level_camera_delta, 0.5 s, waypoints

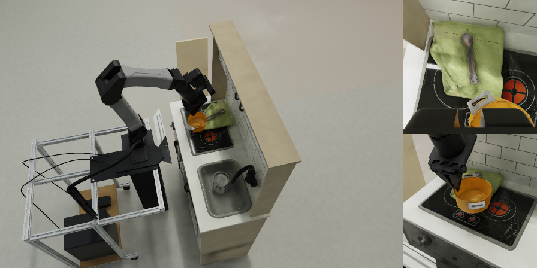R -33 1052 837, 40 90 16, 39 -1 -92, 2. Camera 1135, 0 82 57, 100 0 0

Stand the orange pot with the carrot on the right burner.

R532509466498495505498
